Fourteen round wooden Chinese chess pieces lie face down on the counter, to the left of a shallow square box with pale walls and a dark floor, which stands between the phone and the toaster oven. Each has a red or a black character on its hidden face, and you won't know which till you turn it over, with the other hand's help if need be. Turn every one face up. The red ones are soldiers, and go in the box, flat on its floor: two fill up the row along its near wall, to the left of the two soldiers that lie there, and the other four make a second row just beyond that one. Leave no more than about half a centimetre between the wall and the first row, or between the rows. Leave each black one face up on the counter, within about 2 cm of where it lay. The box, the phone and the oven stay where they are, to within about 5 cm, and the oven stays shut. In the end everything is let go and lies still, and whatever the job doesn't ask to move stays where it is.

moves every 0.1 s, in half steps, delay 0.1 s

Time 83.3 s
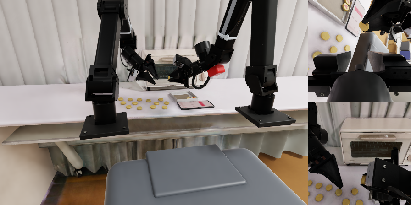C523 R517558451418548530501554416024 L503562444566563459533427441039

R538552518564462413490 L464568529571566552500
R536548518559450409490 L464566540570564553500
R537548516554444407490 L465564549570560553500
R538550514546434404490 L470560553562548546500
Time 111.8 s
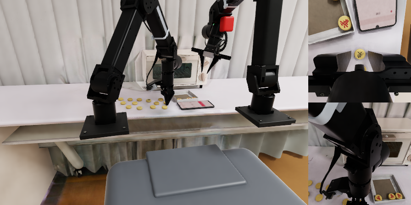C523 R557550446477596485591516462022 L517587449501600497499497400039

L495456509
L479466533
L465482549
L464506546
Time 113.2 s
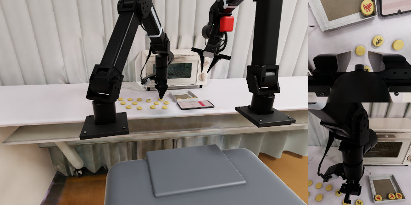C523 R557550446477596485591516462022 L510584459501600497500497400039

L502524501
L502514501501500498482
L501504503501500498482
L501504498501500498489
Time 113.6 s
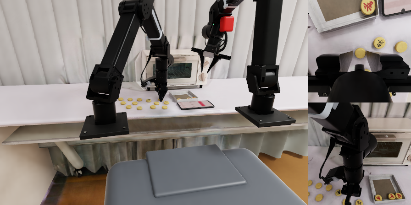C523 R557550446477596485591516462022 L510587459501600498500498400029

hold
hold
hold
L501496498498500499506
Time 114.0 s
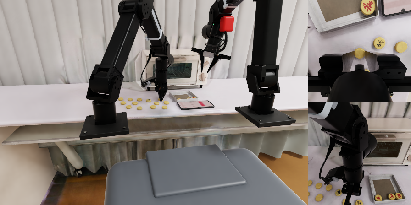C523 R557550446477596485591516462022 L510587459501600498499498400025

L501488498
L501466492494502498490
L500446487491506495490
L501438456472518479490
R498500499 L504442425451528465490
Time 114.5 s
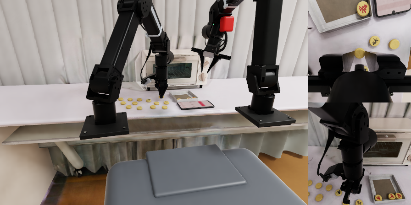C523 R557550446477596485591516462022 L511582457504600493496493400025

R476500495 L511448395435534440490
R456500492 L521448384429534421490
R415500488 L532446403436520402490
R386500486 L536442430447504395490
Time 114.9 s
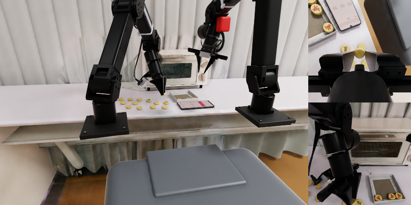C523 R551550444477596484592515464022 L514574440536581453469463412025

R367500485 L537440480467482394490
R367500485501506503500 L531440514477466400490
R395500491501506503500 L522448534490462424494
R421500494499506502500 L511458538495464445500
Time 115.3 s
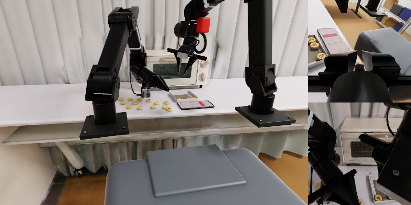C523 R527550440478596485592516465022 L519566436579533448457469415011

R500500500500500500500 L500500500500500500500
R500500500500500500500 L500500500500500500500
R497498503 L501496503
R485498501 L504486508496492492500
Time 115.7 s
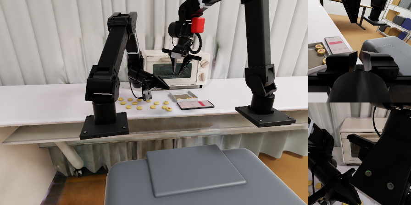C523 R523550440478596484592515465022 L520565438584524452458474413009

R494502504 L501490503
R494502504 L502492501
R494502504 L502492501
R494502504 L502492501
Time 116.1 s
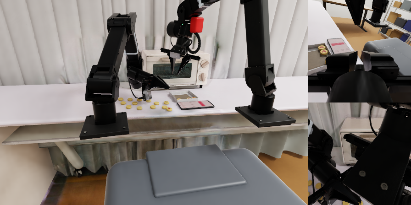C523 R523550439478596484592515465022 L519564439586523454459475412009

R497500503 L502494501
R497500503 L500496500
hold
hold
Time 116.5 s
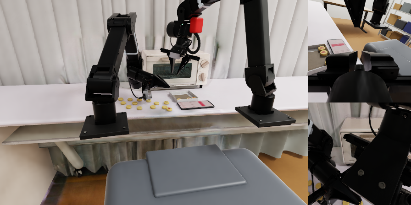C523 R522550440478596485592516464022 L520564439586521454460474412009

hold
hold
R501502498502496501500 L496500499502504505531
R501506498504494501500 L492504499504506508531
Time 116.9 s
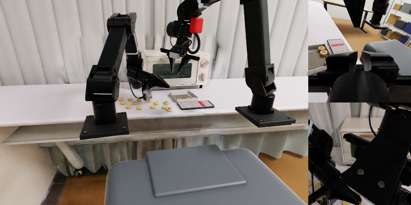C523 R522550440477596485592516464022 L520563439586521454460473412015

R501520492515476501500 L472514496509516529519
R503532486527460501500 L454524492512526547500
R504546484540442502516 L432536488522526574500
R503554486548432503516 L416546486530520592500
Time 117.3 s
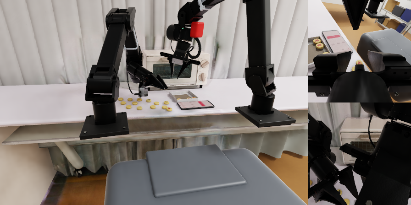C523 R523555437478597490596520482025 L514566437575540447456470415039

R502558488551426500508 L409552492542502601500
R500558489554424499500 L408556496552488602500
R493558489554426499500 L411556505561470595500
R487558489555428497500 L416552514569460585500
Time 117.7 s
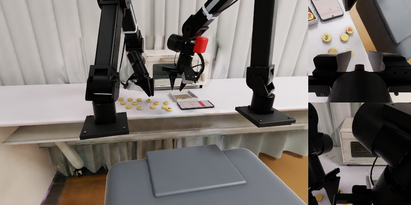C523 R524568432479597508593518531037 L498573432535586461473470409039

R474556490548438496500 L436548523559464560500
R462554492542450496500 L457544531547470539500
R463544497529468498500 L476528530531482520500
R468534501520482499500 L490510528520492509500
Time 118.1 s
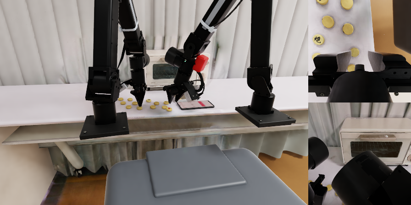C523 R520580427475594523575504566037 L486582431506599491498492400039

R481518506513494499500 L495500524513496505500
R492508504507498498500 L496498518509498503500
R500500506 L496498516507498505500
R502500505 L496498518508498503500
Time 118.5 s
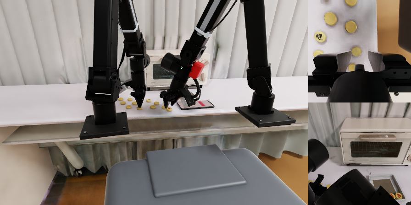C523 R517583427474593526571500570037 L486583432505600495500495400039

R502500505 L494498515508500503500
R504500506 L497498509
R505500504 L497498508
R503500503 L498500506
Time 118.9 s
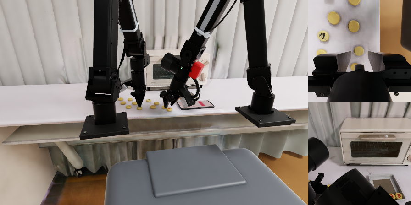C523 R517583427474593526571500570037 L486582434504600498500498400039

hold
hold
hold
hold
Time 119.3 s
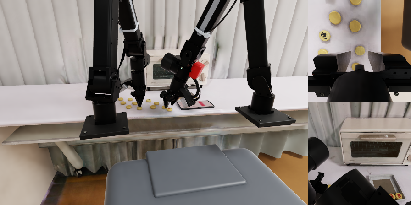C523 R517583428474593527571499570037 L486582434504600499500499400039

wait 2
R500504500
R501508498
R503518499503500499500
R505526498
R503518499
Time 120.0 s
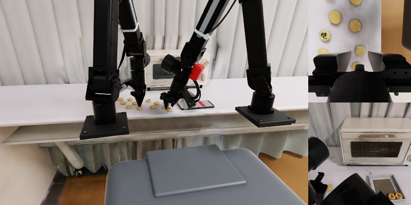C523 R517586428475593528571498570037 L486582434504600499500499400039

R500508500
R497502501502500501483
R500502500502500501483
R500502500500500500491
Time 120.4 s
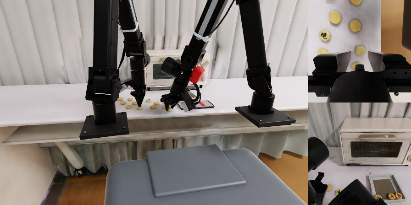C523 R518587428475592529571498570027 L486582434504600499500499400039

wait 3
R500496500500500500506
R500490500
R506466500500500500490
R510444502
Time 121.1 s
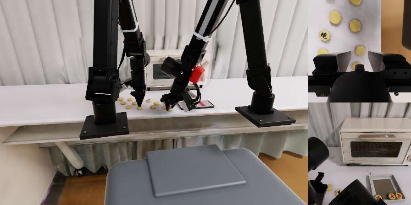C523 R518586428475592529571497570024 L486582434504600499500499400039

R521444512500502500490
R532454516498506499490
R542474543498520499490
R545488568500530500490
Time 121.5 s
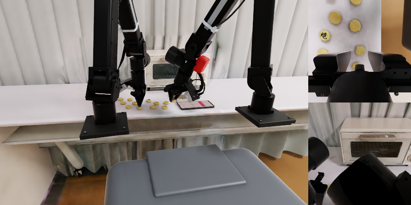C523 R522577431476592530574497567024 L486582434504600499500499400039

R551496600500546500490
R554498618500556500490
R551498610502554501490
R545500593502546501490
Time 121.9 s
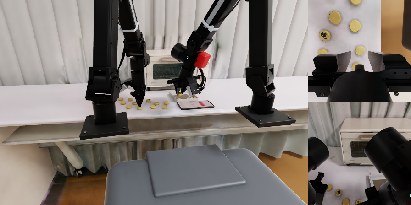C523 R532576450486592536590497543024 L486582434504600499500499400039

R529512555499528502490
R517522530499516502490
R505522510499506502490
R497514508
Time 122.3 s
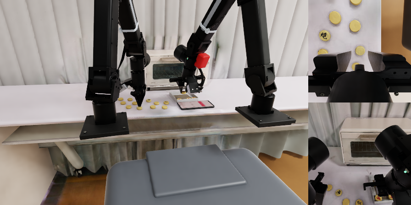C523 R537579459493593537596497527024 L486582434504600499500499400039

R496504505
hold
hold
hold
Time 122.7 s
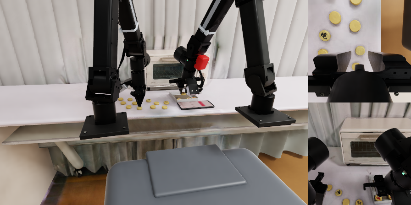C523 R537581460493592538597497526024 L486582434504600499500499400039

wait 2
R498504499 L501510498499500502500
R498510499 L501520498
R498522499 L499526497499500504500
R498530499 L500528500499502504500
R498524499500500500507 L500516500
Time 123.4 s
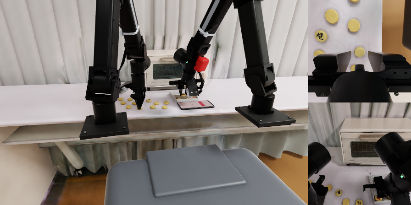C523 R537583460492592538597497526024 L485586434502600498500498400039

R497514501 L500506500
R497506501500500500514 L501502498499500502482
R498502499500500500508 L500502500499500502482
L501502498500500500489
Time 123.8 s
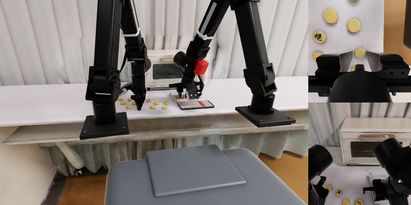C523 R537586460493592538597497525031 L485587434501600498499498400029

hold
hold
hold
L499502497500500500506
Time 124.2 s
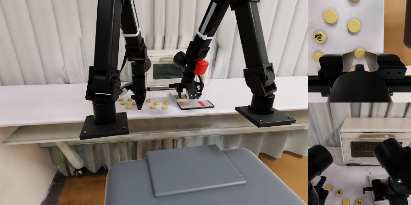C523 R537586460493592537597498525032 L485587434501600498499498400025

R497500508
R497500514
R495498526 L501488498497498501490
R494498534 L501476496
R495500524 L509454499489506494490
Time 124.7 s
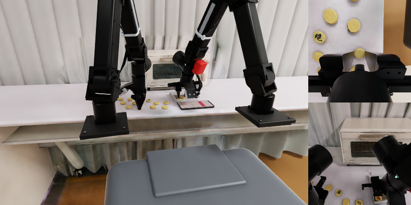C523 R536586464492592539597498525032 L485586434501600497499498400025

R499502508 L516440502484512486490
R503504499498500499483 L540442502463526463490
R503502499498500499483 L558450498442536442490
R501502496498500499491 L576452496435536421490
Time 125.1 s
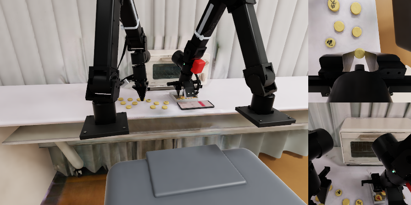C523 R535586466492592538597498525021 L491577437514597483488484402025

R503502492 L584446491435530406490
R503502486 L589440495444512396490
R504500484 L591434497452496393490
R503496480 L586434504466476402490
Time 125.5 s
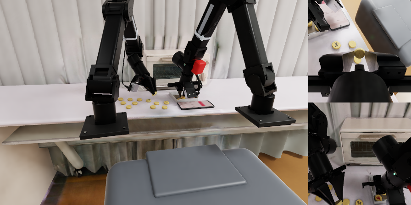C523 R536587464493593537597497525016 L506571439557563447459466415024

R505496474 L580438508474464414490
R505496476 L559450513485466441490
R502496482 L540464513492472463490
R502496490 L520476509496484482490
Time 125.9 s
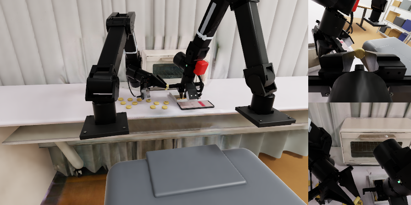C523 R537587459493593536597498526016 L518563439586523454460474412024

R501496496 L510484508497492490490
L504488506498496495490
L503490503495496496490
R499486502 L503492503494496498490
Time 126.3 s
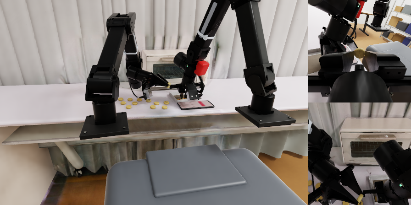C523 R537587458492593537597498525016 L520562440588519457461477411024

R499474502 L503492503494496498490
R497458503 L503494503
R497448501 L502496501
R488440487486512508500
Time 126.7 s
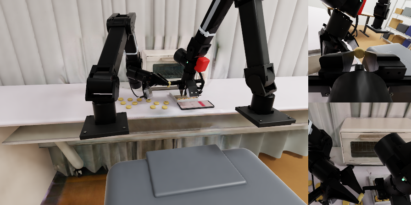C523 R537581458492592538597498525016 L520561440589517458462476411024

R476440472473520516500
R459426444452538525506
R447412425436552528506
R443408417427560524500
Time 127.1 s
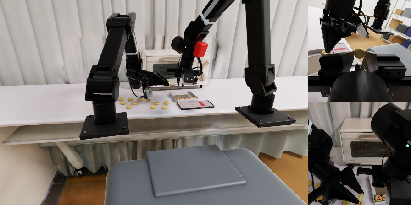C523 R530567454486597522599512508019 L520561440589517458462475411024

R450412416425562517500
R467440433442548508500
R479462447456534503500
R491482471475518499500
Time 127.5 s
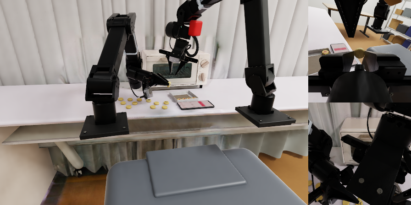C523 R521552443477597492593519470021 L520561440589517458462475411024

R495492485487510500500
R496498492496504500500
R496498494
R497498497
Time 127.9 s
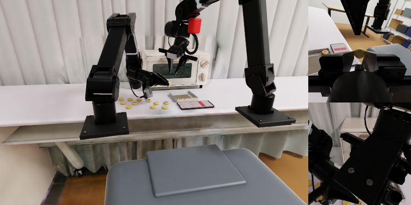C523 R520550441478597487591516463021 L520561440589517458462475411024

R497498497
R497498497
hold
hold
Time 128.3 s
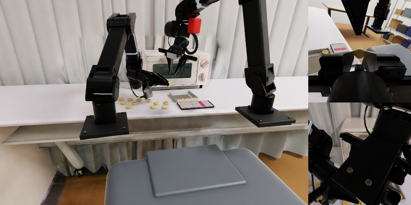C523 R520550440477596486591516463021 L520561440589517458462475411024

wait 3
R498508499
R496518499
R488542493
R482562491
R483552494 L500500500500500500507
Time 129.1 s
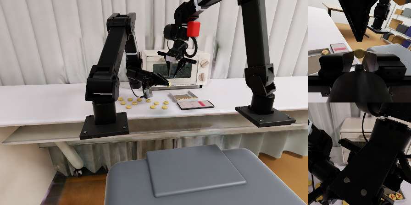C523 R518555439477596485591516463021 L520561440589517458462475411024

R489534502
R494514504
R499508502
R499504502500500500485
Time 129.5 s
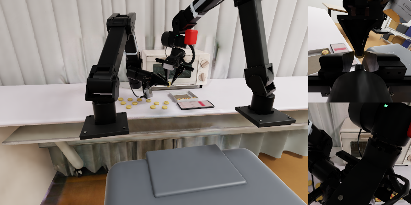C523 R517560438477596485591516463021 L520561440589517458462475411025

R501504503500500500485
R502502501500500500493
hold
hold
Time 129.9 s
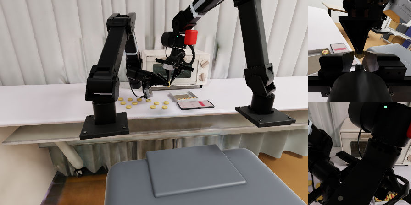C523 R517561438477596485591516463008 L520561440589517458462475411025

hold
R499502502500504500500 L500500500500500500519
R499502502498506499500 L500498500500500500519
R502500501488544493500 L500500500500500500513
R503500499477580487500
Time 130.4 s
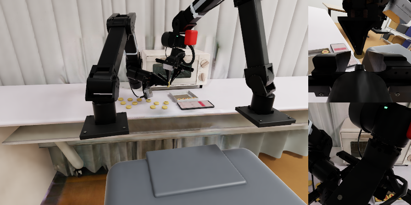C523 R517561439476596485589516458008 L520561440589517458462475411042

R501500496468612482500
R501500496465626481500
R501498496463634480500
R501498498463636480500
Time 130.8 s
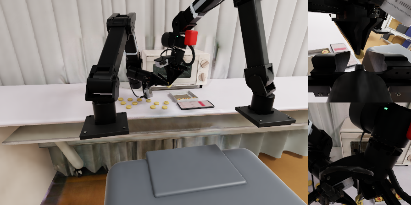C523 R517561439476596484544496410008 L520561440589517458462475411043

R499498497463636480500
R499498497463636480500
R499498497463636480500 L500502500
R499498497463636480500 L503502499
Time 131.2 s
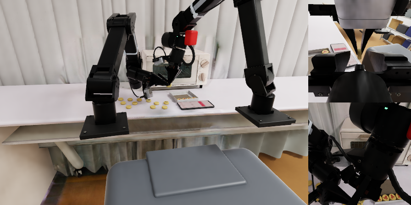C523 R517561440475595483462474411008 L520561440589517458462475411043

R500498500463636480500
R499498502463636478500 L501504498
R499498504465634479500
R499498504465632479500
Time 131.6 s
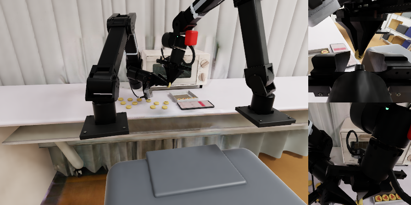C523 R518561439473595482408469477008 L520561440589516458462475411043

R500498504475600482500
R503500503483568487500
R502500505494534493500
R502500505500514496500
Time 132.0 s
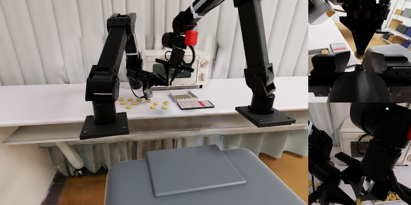C523 R518562438472594483408479534008 L520561440589517458462475411043

R502498505503504497500 L500500500500500500477
R502498505 L500500500500500500477
R502498505 L499500502500500500486
R502498505
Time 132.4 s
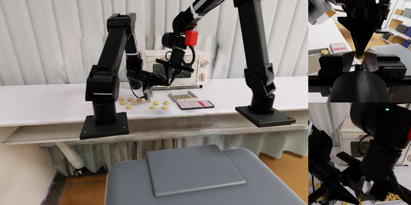C523 R518562439472595483410480538008 L520561440589517458462475411025

R501498503
hold
R502498501501500498515 L501500498500500500506
R502498501501500498515
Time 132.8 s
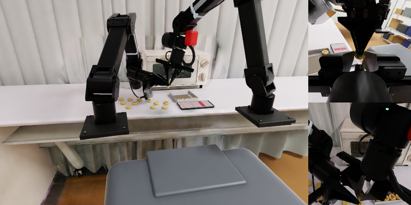C523 R518562439473595484410480538010 L520561440589517458462475411025

R505484504500500500509 L500500500500500500490
R510468508 L497500501
R524450511 L486510497501510513490
R534442511 L473518492506522525490
